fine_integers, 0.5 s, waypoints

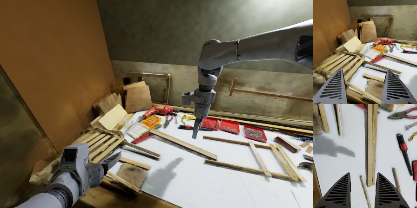R 543 -180 179, 0 0 -100, 87 -49 0, 74. L 381 239 208, 87 0 -50, 0 -100 0, 119. Base. Head 0 30. Camera 44 25 632, 87 1 -50, 0 -100 -1
54343,-18002,17915,27147,15784,-54,7398,38102,23880,20771,-27181,10,-15731,11880,0,0,0,1,5240

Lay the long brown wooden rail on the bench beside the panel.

54251,-17945,17873,27216,15809,-77,7341,38098,23901,20764,-27170,40,-15672,11880,2540,-8,192,0,5241
